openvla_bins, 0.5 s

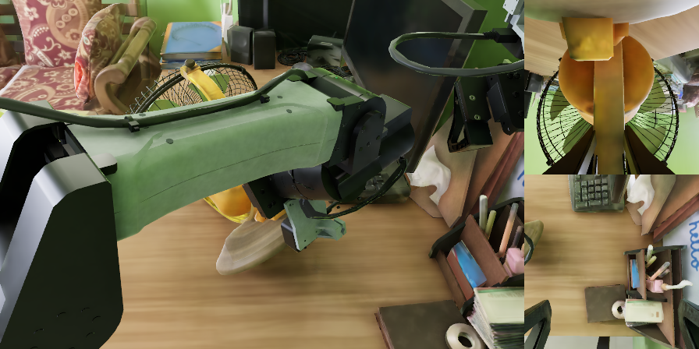R 256 -37 418, -2 36 93, 100 -1 3, 98. L -10 0 543, -47 1 88, -75 52 -40, 21. Camera 560, -1 -74 -67

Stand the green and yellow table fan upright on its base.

128 128 128 128 128 128 255 135 114 125 150 135 122 0
